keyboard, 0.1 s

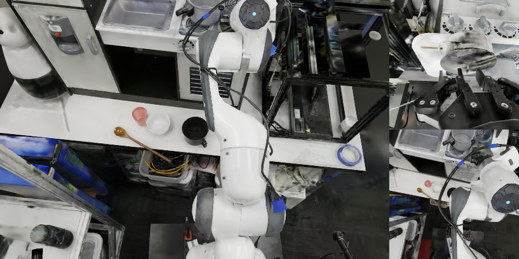R 147 692 757, 5 71 70, -100 0 6, 32. Camera 1296, 0 89 46, 100 0 0

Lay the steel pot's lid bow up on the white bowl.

> f1
